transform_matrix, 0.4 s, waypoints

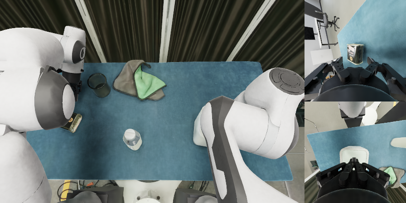R 304 -272 234, -1 1 -100, 13 99 0, 1. L 438 374 90, -70 22 -68, 65 -19 -74, 85. Camera 124 -21 869, 39 1 -92, 3 -100 0
right matrix: -0.991 0.133 -0.008 0.304 0.133 0.991 0.006 -0.272 0.009 0.004 -1.000 0.234; gripper: 0.001
left matrix: 0.289 0.650 -0.702 0.438 0.957 -0.192 0.217 0.374 0.006 -0.735 -0.678 0.090; gripper: 0.085

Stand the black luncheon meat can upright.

right matrix: -0.991 0.133 -0.008 0.305 0.133 0.991 0.005 -0.273 0.009 0.004 -1.000 0.234; gripper: 0.000
left matrix: 0.279 0.645 -0.711 0.384 0.960 -0.192 0.203 0.390 -0.006 -0.740 -0.673 0.036
